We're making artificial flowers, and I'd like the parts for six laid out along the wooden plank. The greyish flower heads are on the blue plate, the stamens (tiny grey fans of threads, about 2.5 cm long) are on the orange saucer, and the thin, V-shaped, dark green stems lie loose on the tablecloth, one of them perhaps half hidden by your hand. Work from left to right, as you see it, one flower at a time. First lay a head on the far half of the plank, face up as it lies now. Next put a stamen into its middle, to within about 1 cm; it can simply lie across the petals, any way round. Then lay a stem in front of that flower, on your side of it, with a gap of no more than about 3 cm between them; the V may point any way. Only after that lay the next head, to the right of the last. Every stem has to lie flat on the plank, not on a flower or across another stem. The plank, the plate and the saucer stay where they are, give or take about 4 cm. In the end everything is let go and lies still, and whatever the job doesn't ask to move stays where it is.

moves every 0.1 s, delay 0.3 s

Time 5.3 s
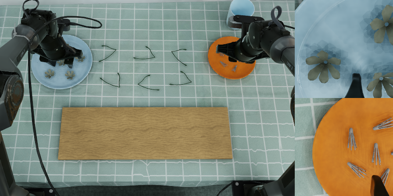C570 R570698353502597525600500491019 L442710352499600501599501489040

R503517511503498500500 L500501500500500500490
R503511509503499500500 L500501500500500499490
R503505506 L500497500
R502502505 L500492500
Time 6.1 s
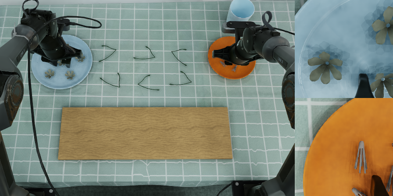C570 R570708356501597526600500499019 L442709352499600501599501489033

R502502502 L522474434498514500490
R502502500 L526484424498516500490
R501502499 L527497422499517500490
R501502499 L528506425501516499490
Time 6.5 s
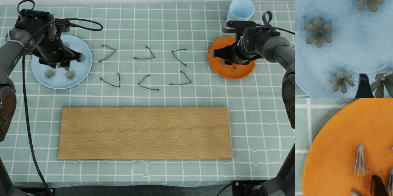C570 R570708357500596527600500499019 L444700343499600502599501483032

R500502498 L523512441502513499490
R500502498 L518516456502510499490
R500502498 L511516477502505498490
R500502498 L507514490502502498490
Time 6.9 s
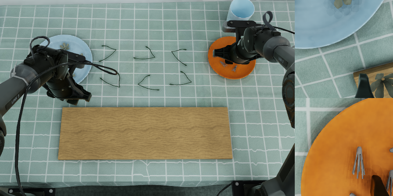C570 R571708357500596528600500499019 L453700316499600498594501465032

R500502498 L504509498
R500501499 L503508499
L503504499
R500501499 L502502498
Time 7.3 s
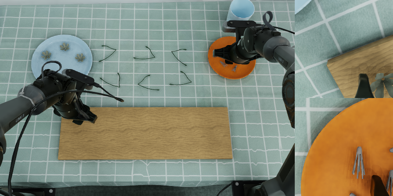C570 R571708357500596528600500499019 L456705308499600500591501458032

L502500498
L502500498
L502499498
L502499498
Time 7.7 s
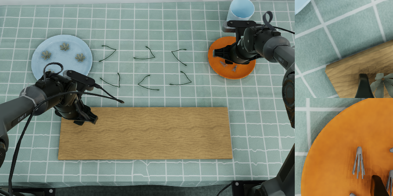C570 R571708357500596528600500499019 L457707309500600501591501458032

L502499498
hold
hold
hold
hold
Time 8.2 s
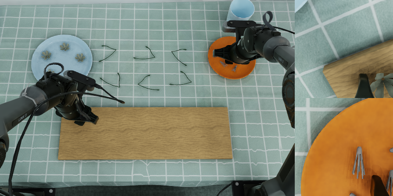C570 R571708357500596528600500499019 L457707308500600501591500458032

hold
R500501499500500500481 L500499500500499500514
R500501499500500500481 L500498500500500500512
R499501499499500500494 L500492501500500500507
R499501499 L500485501
R499501499 L502478510501502500500
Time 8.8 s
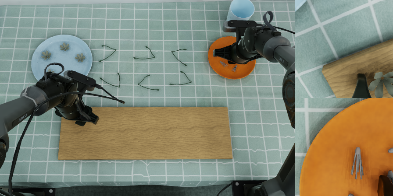C570 R571708357501596528600500499005 L457707308500600501591500458040

R499501499 L504473520501504500500
R499496497 L508474540502508499479
R498490495 L511477555502512499479
R494480491499498500496 L512487567502515499490
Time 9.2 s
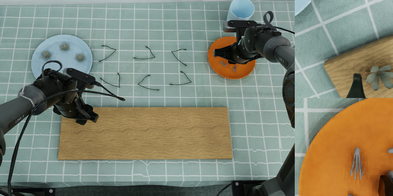C570 R571708357501596528600500499005 L458704309500600501591500458043

R490469487499497500496 L513494571502516499500
R472461481500492500496 L513498572502517499500
R455457479502487500496 L513498572502517499500
R436464476502481500496 L511498565501515500500
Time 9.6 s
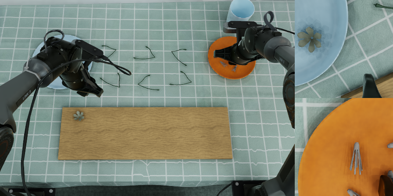C570 R571707355501597525600499499005 L462696328502600505585500447023

R426473473501479500496 L509498558501514500500
R422480472500478500496 L504499538500510500500
R422483472501478501496 L501500522500506500500
R422483473502478501496 L498500510499503500500
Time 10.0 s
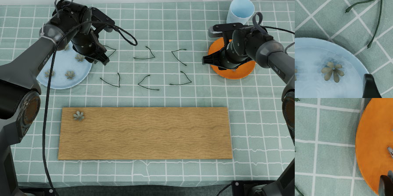C570 R557699347498597522599499515005 L467696353505600507574501433023

R421482475502478502496 L497500505
R420482476503478503496 L497500502
R420484475502478503496 L496500502
R420486474502478503496 L497500502
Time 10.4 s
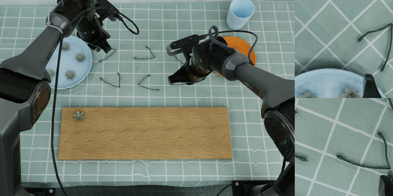C570 R535698336494598518593499538005 L469696360505600507570501428023

R419485473502478503496 L496500502
R419485472503477504496 L497500501
R419484472503477504496
R419484472503477504496
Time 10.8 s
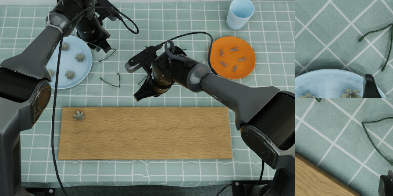C570 R510697327488598516580500560005 L468696360506600507569501428023

R419483471503477504496
R427483473503479504496
R435483474503481504496
R455483482502486504496
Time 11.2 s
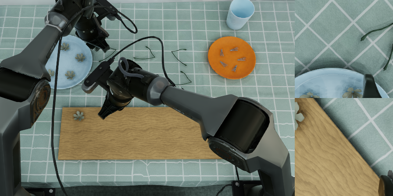C570 R481697316482597513560500580005 L468696361506600506569501428023

R471483489502491504496
R485483495501496503496
R491483498502498503496
R493483498501499503496
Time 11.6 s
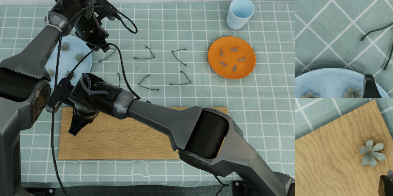C570 R463697308479597511544500590005 L468696361506600506569501428023

R494483498501499504496
R494483499502499504496
R493483498502499504496
R494484499502499503496
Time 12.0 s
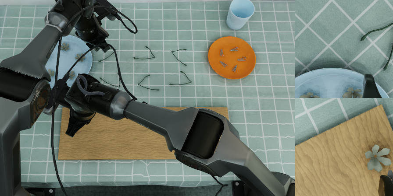C570 R461697307479597510542500591005 L468696361506600506569501428023

R495485500501499503496
R497490500
R500495500
hold
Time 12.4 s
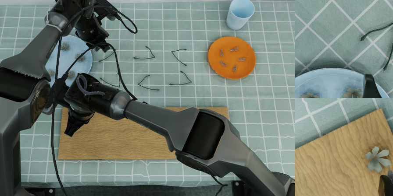C570 R460695307478597510541500591005 L468696361506600506569501428023

hold
hold
hold
R499506501
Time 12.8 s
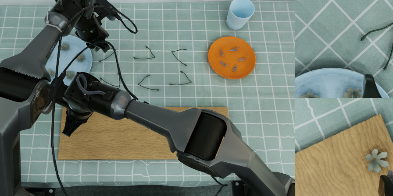C570 R459693307476596511540500592005 L468696361506600506569501428023

R498511502
R496518504
R495525506
R494526507
R494523507
R495516507
R495511506
R496508506
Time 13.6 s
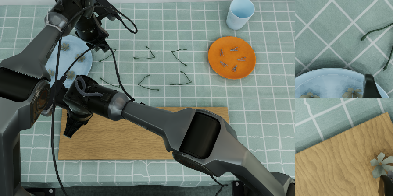C570 R459698307477597510540500592005 L468696361506600506569501428023

R497506505
R498506505
R498506505
R498506505
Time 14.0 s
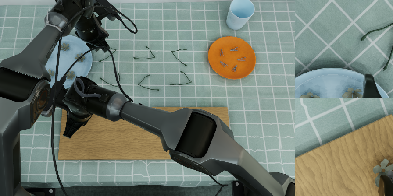C570 R458701307477597510540500592005 L468696361506600506569501428023

R499505504
R500503502
hold
hold
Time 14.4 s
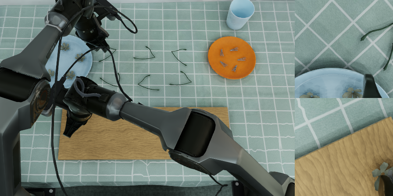C570 R458701308476597510540500592005 L468696361506600506569501428023

hold
R501500499500500500514
R501500499500500500511
R503495499500500499506
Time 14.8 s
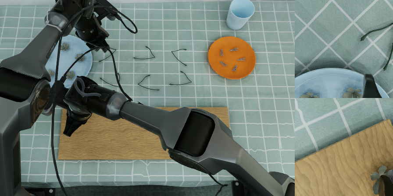C570 R457702308476596511540500592005 L468696361506600506569501428023

R504490499
R515485501500501499500
R526480504500502499500
R547481513499504498500
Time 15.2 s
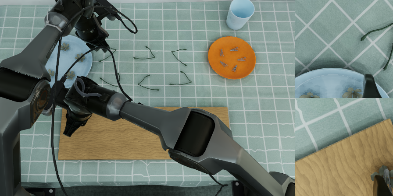C570 R457702308476596511540500592015 L468696361506600506569501428023

R561484521499505499500
R571490527499506499500
R575493530499507499500
R576496530499507498500 L503500499
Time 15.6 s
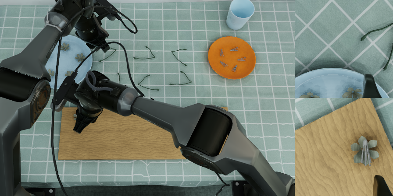C570 R468698311478597510543500590015 L468696361506600506569501428023

R576497529499506498500 L506500498500502500500
R576497528499506498500 L515500494500504500500
R577497528499506498500 L523500491501506500500
R577497527500506498500 L523500491501506500500
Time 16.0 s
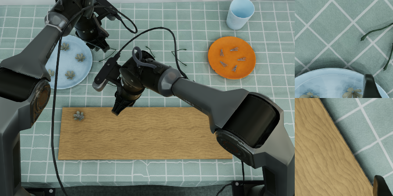C570 R493696321482598509551501586015 L468696361506600506569501428023

R577497527500506498500 L519500492500505500500
R577497527499506498500 L510499495
R577497527499506498500 L505499498
R578497526498506498500 L503499499
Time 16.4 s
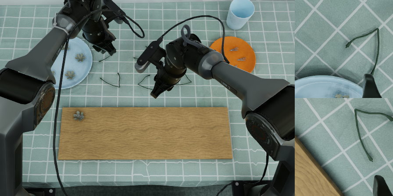C570 R519696332485598509558501581015 L473696358506600506566501425023

R578497524498506497500 L503499500
R570497521498505497500 L503499500
R562499519497504498500 L503499500
R543501511497502498500 L502500500
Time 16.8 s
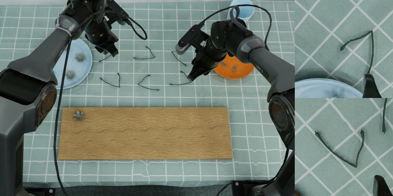C570 R545696344488599511565500576015 L474696358506600506565501424023

R527501505497500498500 L502500500
R511501501
R504500499
R502500497
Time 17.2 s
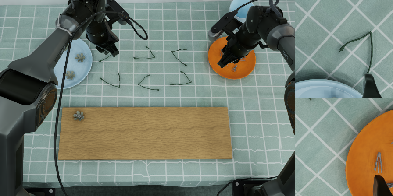C570 R564695351490599511570499571015 L475696358506600506564501424023

R502501497
R502501497
R502501497
R502501498
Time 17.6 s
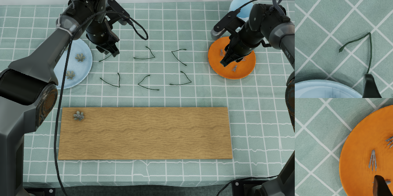C570 R565695352490599511570499572015 L475696358506600506564501423023

hold
hold
hold
hold
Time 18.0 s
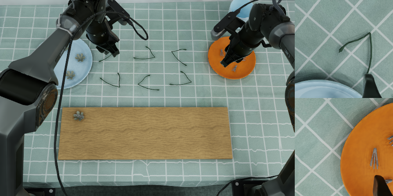C570 R566695351490599509569500572015 L475696358506600506564501423023

hold
L501508500
L501515500
L502525500500498500500
L503532501
L503532501
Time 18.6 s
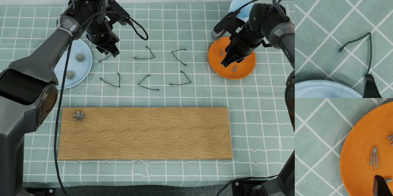C570 R566695351491599509569500572015 L475697358506600506564501423023

L502530501
L501523501
L501517502
L501509501
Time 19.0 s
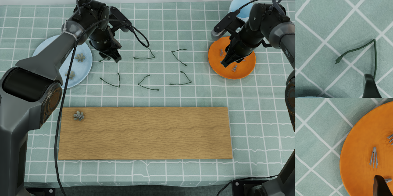C570 R566695351491599509569500572015 L476705358506600505565500424023

L500505500
L500503500
L500503500
L500503500
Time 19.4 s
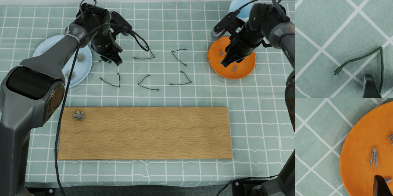C570 R566695351491599509569500572015 L476711358506600505565501424023

L500503500
L500503500
L500503499
L500503499
L500503499500499500478
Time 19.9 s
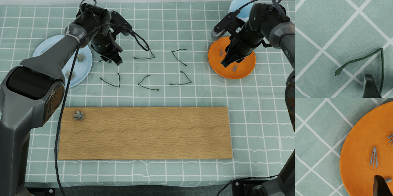C570 R566695351491599509569500572015 L476711358506600506565501424023

L500502499500499500478
L499502499499499501491
L499502498
L499502498
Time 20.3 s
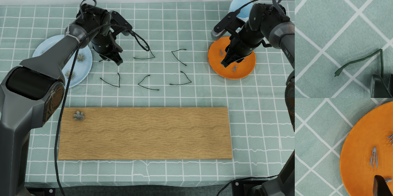C570 R566695351491599509569500572015 L476710359506600507566501425006

L499502498
L499496498
L499490498
L498478498
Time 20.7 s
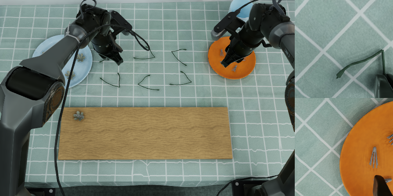C570 R566695351491599509569500572015 L476711359506600507566501425002

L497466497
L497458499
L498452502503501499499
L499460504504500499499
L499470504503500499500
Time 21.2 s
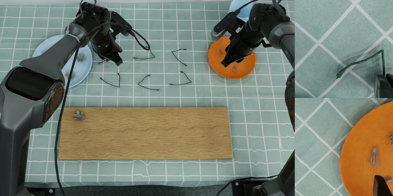C570 R566695351491599509569500572015 L476708357505600503566499425002

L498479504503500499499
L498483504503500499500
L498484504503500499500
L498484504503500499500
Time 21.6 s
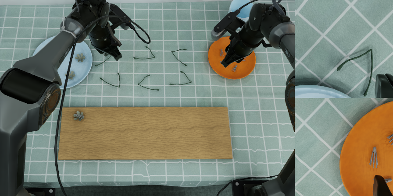C570 R566695351491599509569500572015 L476700357505600504566499425000

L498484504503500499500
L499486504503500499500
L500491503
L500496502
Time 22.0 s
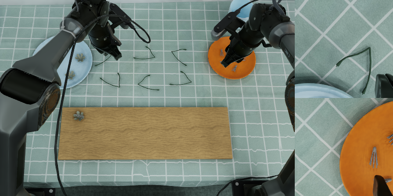C570 R566695351491599509569500572015 L476700357505600504566499425000

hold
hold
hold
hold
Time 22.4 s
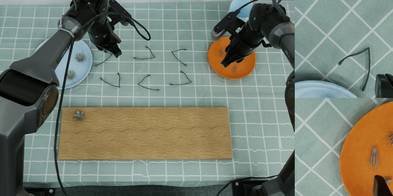C570 R566695351491599509569500572015 L476696357506600506566501425000

L498508499500500500522
L497516498500499500522
L495526495500498500514
L494532495500496500500
L496532498501497500500
L498529501
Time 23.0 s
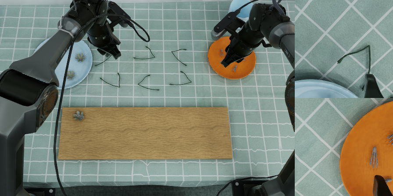C570 R566695351491599509569500572015 L475699356506600505566500425021

L500525502
L500521501
L500515501
L500510500
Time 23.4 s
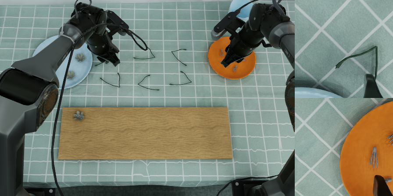C570 R566695351491599509569500572015 L474707355505600506568501426022

L500508500
L500507500
L500507500
L500507500
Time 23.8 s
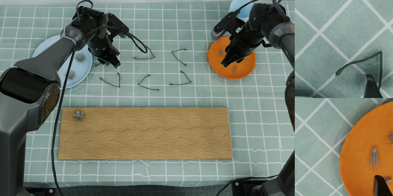C570 R566695351491599509569500572015 L474709355506600506568501426022

L500506499
L500504499
L500502499
L500502499
L500502499
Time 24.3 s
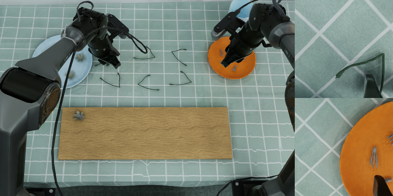C570 R566695351491599509569500572015 L474711356505600506568501427022

L500502499
L500502500500500500479
L500502500499500500479
L500502499499500500492
L500502498
L499502498
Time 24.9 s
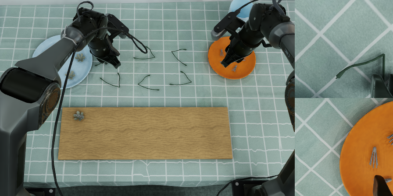C570 R566695351491599509569500572015 L474711356506600507568501427009

L499501499
L499495498
L499490498
L498478498
L498467498
L498458498
L499453502
L499461503503500499500
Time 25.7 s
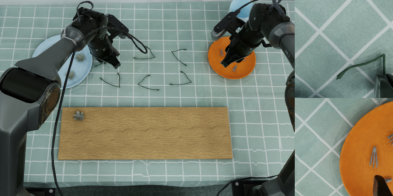C570 R566695351491599509569500572015 L474710355505600505568500427001

L499471503
L500480502
L500484503
L500484503503500499500
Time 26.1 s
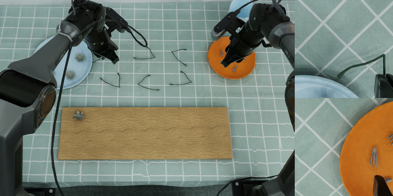C570 R566695351491599509569500572015 L474701354505600504568500427001

L501484504503500499500
L500484504503500499500
L500487503
L500492502
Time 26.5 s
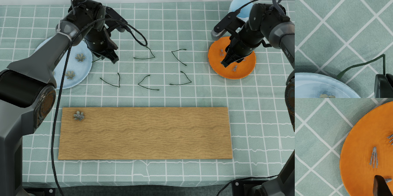C570 R566695351491599509569500572015 L474700354505600504568500427001

L500497501
hold
hold
hold
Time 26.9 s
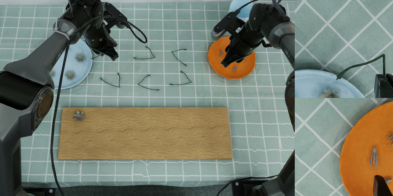C570 R566695351491599509569500572015 L474697355505600506568501427001

L499501495
L498501491
L493502471
L489504454
L485505436500501499500
L484505425
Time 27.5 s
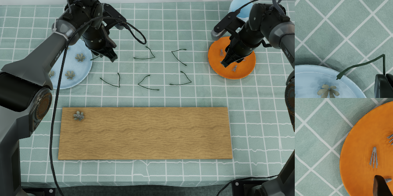C570 R566695351491599509569500572015 L473696352505600505568500427001

L484505419
L484505418501501499500
L485510420
L485515422501501499500
